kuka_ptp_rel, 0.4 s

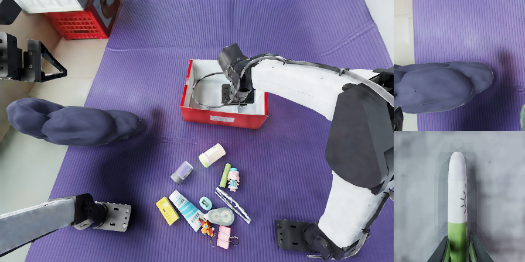R joints 32 124 91 -42 11 27, 416 -92 30, 33 -3 -94, 4 -100 5, 18. L joints 13 77 99 -84 7 12, 278 351 310, 48 -1 -88, -2 -100 0, 98. Camera 56 -5 560, 40 7 -92, 9 -100 -4

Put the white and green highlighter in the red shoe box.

R: PTP_REL {A1 -0.02, A2 -0.06, A3 0.01, A4 -0.29, A5 0.02, A6 -0.02}
R: GRIP(0.0)
